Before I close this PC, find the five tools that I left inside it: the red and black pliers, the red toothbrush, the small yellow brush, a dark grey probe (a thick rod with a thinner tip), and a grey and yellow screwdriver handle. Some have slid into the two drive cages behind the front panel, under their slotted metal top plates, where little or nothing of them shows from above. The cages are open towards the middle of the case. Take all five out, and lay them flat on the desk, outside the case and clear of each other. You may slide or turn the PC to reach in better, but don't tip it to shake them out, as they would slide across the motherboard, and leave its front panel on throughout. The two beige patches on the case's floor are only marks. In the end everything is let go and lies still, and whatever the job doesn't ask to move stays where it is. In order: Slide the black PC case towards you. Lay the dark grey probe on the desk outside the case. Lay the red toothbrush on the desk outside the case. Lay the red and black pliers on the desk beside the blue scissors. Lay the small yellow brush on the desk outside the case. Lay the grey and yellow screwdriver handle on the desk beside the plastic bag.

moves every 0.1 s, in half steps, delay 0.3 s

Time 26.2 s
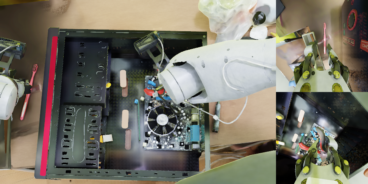C575 R519739329489594532586492551019e578621296 L416742325493590542597516482027e415664222

R594448494497500503490 L538408472486530505500
R614478489497500503490 L550408471486534505500
R622492489497498503490 L557416469484534504500
R623512485 L578440468484534506500
R621524487497500503490e602514455 L593460467485536509500
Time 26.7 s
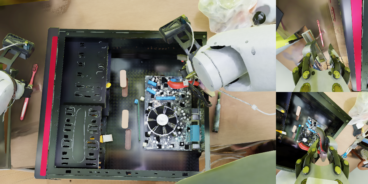C575 R536717328489595529586494551019e599605289 L423727318499595533591514461038e411658220

R611546484e589532464 L612484464485536509500
R603566482500504502490 L616496465487534509500
R591582481 L618508465487534511500e525486547
R583594479 L618512465487534511500e532482553
R580600483499502498490 L614516464488536514500
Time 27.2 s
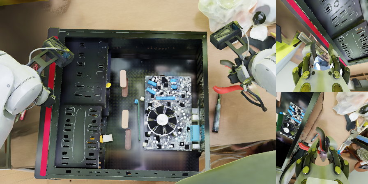C575 R562721325486595528584496554019e620605280 L442716310500598519577512437038e411654224

R579602482500502498490e525566498 L614524462488534514500
R575602479e524570496 L609536461490534514500
R571600478500504500490 L598544462490536516500
R562588484 L571560462490534516500e558494547
R554578482 L548572463490534516500
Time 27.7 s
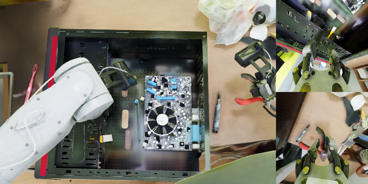C575 R583745323486594531584495554019e628619279 L474721299493599508551510415038e422652238

R536562488 L510578467492528515500
R523552491 L493580469493524511500
R510534494 L480568474494518509500e510492509
R505520495e500518500 L482554479494514507500e509480515
R499508498e503512497 L483524496499508506500
